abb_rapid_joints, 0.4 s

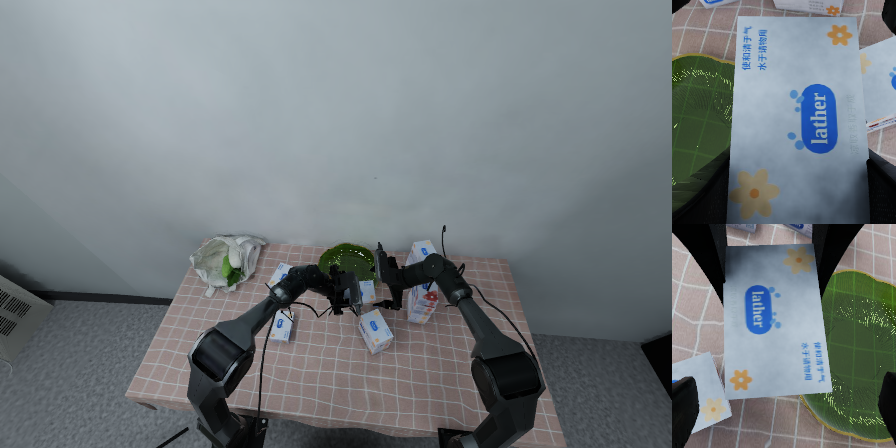R joints 14 102 -83 40 60 -102, 367 -69 198, 14 60 -79, 96 10 24, 99. L joints -27 104 -77 -36 43 77, 355 12 167, 24 -53 -81, -97 -16 -19, 56. Camera -43 29 962, 65 4 -76, 7 -100 1
T_ROB_R: MoveAbsJ [14.1,102.0,-82.7,39.7,60.0,-101.8], vmax, fine, tool0;
T_ROB_R: g_MoveTo 98.8;
T_ROB_L: MoveAbsJ [-26.8,103.9,-77.1,-36.1,42.7,77.0], vmax, fine, tool0;
T_ROB_L: g_MoveTo 56.4;

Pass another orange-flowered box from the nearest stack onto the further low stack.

T_ROB_R: MoveAbsJ [14.2,89.9,-65.0,39.1,47.7,-86.1], vmax, fine, tool0;
T_ROB_R: g_MoveTo 99.4;
T_ROB_L: MoveAbsJ [-21.9,94.9,-65.3,-35.3,34.3,64.8], vmax, fine, tool0;
T_ROB_L: g_MoveTo 16.0;
